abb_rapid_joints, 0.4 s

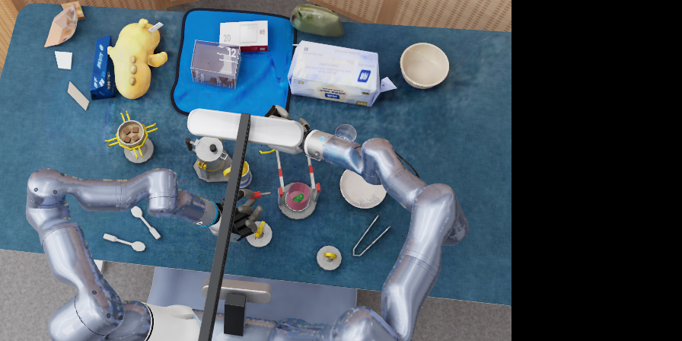R joints 64 -83 26 -64 21 -23 176, 521 -72 120, 52 -27 -81, 2 95 -31, 33, tips -17 98 120, -32 128 137, -27 82 75, -44 82 67, -61 88 57. L joints -55 -87 -41 -106 112 -45 157, 338 3 96, 93 -29 -24, -27 -6 -96, 13, tips 28 97 108, 58 117 132, 54 83 87, 90 89 99, 80 91 59. Camera -82 -48 1505, 32 3 -95, 11 -99 0
T_ROB_R: MoveAbsJ [63.9,-82.5,25.7,-64.4,21.3,-22.8,175.6], vmax, fine, tool0;
T_ROB_R: g_MoveTo 32.6;
T_ROB_R: Set_thumb [-16.5,98.2,119.5];
T_ROB_R: Set_index [-32.1,128.2,137.5];
T_ROB_R: Set_middle [-27.0,81.7,74.6];
T_ROB_R: Set_ring [-44.1,82.4,67.5];
T_ROB_R: Set_little [-60.5,87.9,56.7];
T_ROB_L: MoveAbsJ [-54.7,-86.6,-40.9,-106.4,111.7,-45.3,156.7], vmax, fine, tool0;
T_ROB_L: g_MoveTo 12.8;
T_ROB_L: Set_thumb [28.3,97.0,107.6];
T_ROB_L: Set_index [58.3,116.6,131.7];
T_ROB_L: Set_middle [54.2,82.8,86.7];
T_ROB_L: Set_ring [90.1,89.1,99.4];
T_ROB_L: Set_little [80.3,90.8,58.9];

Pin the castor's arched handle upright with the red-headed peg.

T_ROB_R: MoveAbsJ [66.1,-85.0,22.5,-59.4,24.1,-25.9,173.1], vmax, fine, tool0;
T_ROB_R: g_MoveTo 30.4;
T_ROB_R: Set_thumb [-16.5,98.2,119.6];
T_ROB_R: Set_index [-32.1,128.3,137.5];
T_ROB_L: MoveAbsJ [-56.3,-87.0,-40.8,-106.0,112.6,-45.7,156.1], vmax, fine, tool0;
T_ROB_L: g_MoveTo 0.0;
T_ROB_L: Set_thumb [28.4,96.9,107.7];
